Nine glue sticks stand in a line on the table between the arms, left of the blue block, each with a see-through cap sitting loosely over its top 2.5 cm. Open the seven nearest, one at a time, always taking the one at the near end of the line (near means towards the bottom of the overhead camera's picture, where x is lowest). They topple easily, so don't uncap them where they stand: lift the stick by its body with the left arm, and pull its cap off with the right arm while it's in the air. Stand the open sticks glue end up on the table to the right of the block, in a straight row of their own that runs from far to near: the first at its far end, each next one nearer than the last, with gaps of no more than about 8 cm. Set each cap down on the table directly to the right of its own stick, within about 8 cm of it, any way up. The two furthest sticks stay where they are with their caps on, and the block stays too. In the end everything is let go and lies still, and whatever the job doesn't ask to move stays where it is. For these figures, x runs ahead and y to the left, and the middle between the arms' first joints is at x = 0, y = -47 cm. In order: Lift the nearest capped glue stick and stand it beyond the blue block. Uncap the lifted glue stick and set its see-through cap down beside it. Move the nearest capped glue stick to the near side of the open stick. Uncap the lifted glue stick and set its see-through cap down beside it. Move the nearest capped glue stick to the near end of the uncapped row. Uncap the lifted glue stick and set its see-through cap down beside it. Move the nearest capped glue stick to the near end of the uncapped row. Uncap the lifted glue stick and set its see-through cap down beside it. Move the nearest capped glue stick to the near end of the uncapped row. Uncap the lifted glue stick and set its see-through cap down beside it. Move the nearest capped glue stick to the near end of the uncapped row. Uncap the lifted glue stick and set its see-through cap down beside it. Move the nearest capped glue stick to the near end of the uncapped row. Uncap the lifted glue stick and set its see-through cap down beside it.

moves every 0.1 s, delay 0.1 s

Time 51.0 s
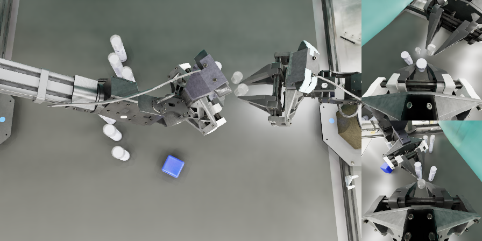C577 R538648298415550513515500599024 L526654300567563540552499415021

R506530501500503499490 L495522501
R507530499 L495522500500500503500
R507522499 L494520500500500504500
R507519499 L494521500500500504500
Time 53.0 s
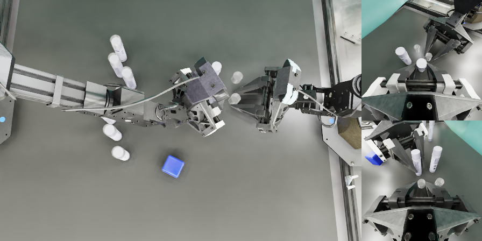C577 R538664298415550516518500598024 L527659300568561540552499414021

R505503499 L491520500500499505500
R505503500 L492520500499499504500
R506503499 L491520500499499504500
R505503500 L491520500499499505500
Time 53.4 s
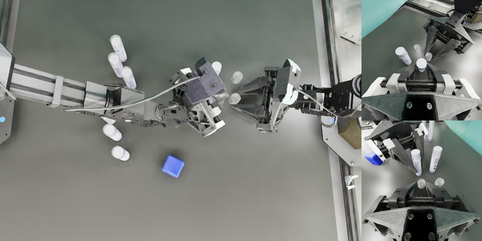C577 R538664298415550516518500598024 L527659300568561540552498414021

R505503500 L491520500500499505500
R500500500500500500490 L500500500500500500500
R500500500
hold
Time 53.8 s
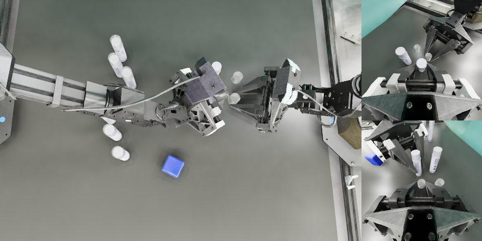C577 R538663298414549516518500598024 L527659300568561540552499414021

R504502500 L499502500
R504501499 L499502501
R504501499 L499502501
R503500500 L499502501
R504502500 L498504501
R504503500 L498507501
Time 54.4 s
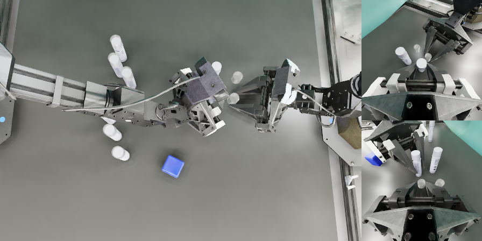C577 R537664298414549516518500598024 L527659300568561540551498414021

R504502499 L498508501
R504502500 L498510500
R505502500 L497511501
R505502500 L496511501
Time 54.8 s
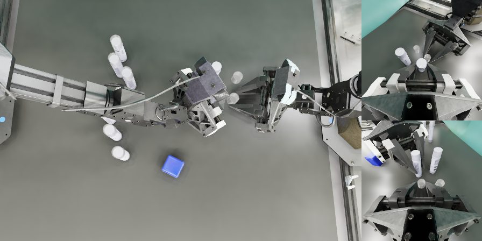C577 R537664298414549516518500598024 L528659300569560540551497414021

R505502499500500498514 L496509501500500502514
R504502499500500499505 L497506501500500502510
R504502500500500499511 L497507500500500502517
R504500499500500499507 L497507501500499502511
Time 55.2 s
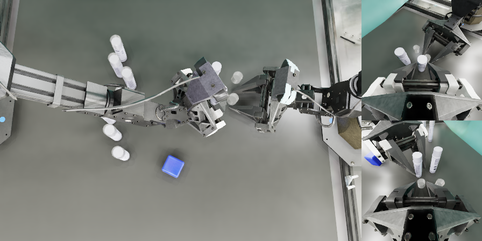C577 R537664298414549516518500598032 L528659300569561539551497414035

R504501500500500499506 L497507501501499502506
R504500499 L497507501
R504500500 L497507501
R504500500 L498507500
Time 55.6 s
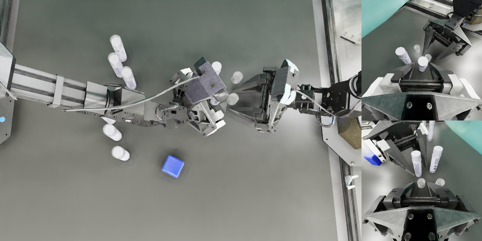C577 R538664298415550516518500598038 L527659300569561540552498415041

R505494500 L495492498
R507488499 L492478496
R509483499 L491464494
R511484498 L489460493
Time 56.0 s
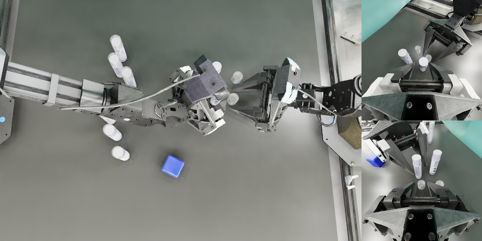C577 R537660299414549516518500598038 L526653301568561541552499415041

R513485498 L487461491
R512491498 L490473490
R512485496500500498511 L483470483499499500511
R512477494500500498511 L474464477499497501511
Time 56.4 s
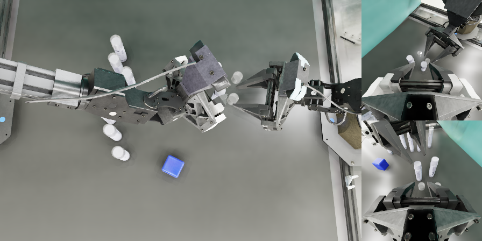C577 R539655298414549516518500598043 L523641299567561542554499416046

R509476490500498498507 L469470469499494501506
R506481488500497497500 L467485466499492502500
R503484488501497497500 L466497465500491502500
R501488491501497498500 L474502475500494502500
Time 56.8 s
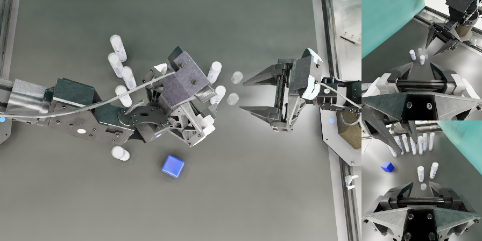C577 R540646295415550514516500599049 L513632289563562548562498421051

R498488491 L474502475500494502500
R496485491500498499500 L470502476500492502500
R494482487500497499500 L466502471501491502500
R496487491 L474503474501494502500
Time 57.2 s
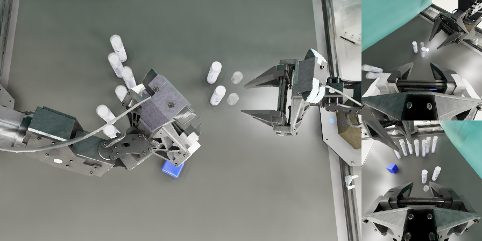C577 R539641292415551512514499599049 L504631281557562553570497428051

R496488492500498499500 L474503476501494502500
R496488492500498499500 L471502476501492502500
R495485490500497500500 L467501472501491502500
R496489492 L474502476501494502500
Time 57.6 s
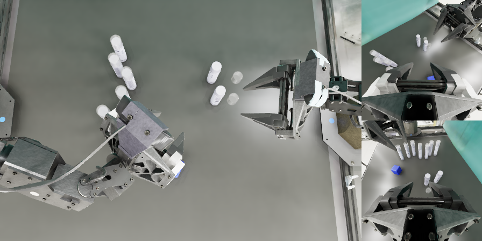C577 R537637289415552510511499599049 L495630273551562559577498436051

R497490493 L474502476501494502500
R497491494500499499500 L472501476500492501500
R496490493 L468500470500491501500
R497492495 L476499475501494501500
